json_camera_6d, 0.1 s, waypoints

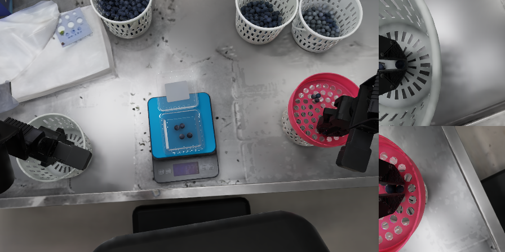R 346 8 793, 0 22 98, -93 -35 8, 13. L -348 76 902, 0 21 98, -36 91 -20, 14. Camera 919, 0 -22 -98
{"right": {"position": [0.346, 0.008, 0.793], "rotation": [-0.361, 0.910, -0.203, -0.933, -0.352, 0.080], "gripper": 0.013}, "left": {"position": [-0.348, 0.076, 0.902], "rotation": [0.934, 0.349, -0.080, -0.358, 0.913, -0.197], "gripper": 0.014}}

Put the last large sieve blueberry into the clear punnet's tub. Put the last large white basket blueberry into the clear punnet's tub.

{"right": {"position": [0.345, 0.008, 0.792], "rotation": [-0.364, 0.909, -0.204, -0.932, -0.355, 0.079], "gripper": 0.013}, "left": {"position": [-0.348, 0.078, 0.902], "rotation": [0.934, 0.348, -0.082, -0.358, 0.911, -0.205], "gripper": 0.012}}
